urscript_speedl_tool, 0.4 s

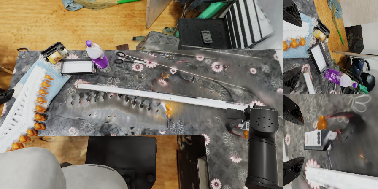R 617 790 45, 55 83 -13, 24 -1 97, 75. L -590 600 213, 37 57 74, 90 -1 -44, 92. Camera 854, 0 96 26, 100 0 0

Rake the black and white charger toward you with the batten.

speedl(in_tool([0.053, 0.000, 0.077, -0.03, 0.00, -0.04]), a=5) # right
rq_move(44) # right
speedl(in_tool([0.000, 0.000, 0.000, 0.00, 0.00, 0.00]), a=5) # left
rq_move(0) # left
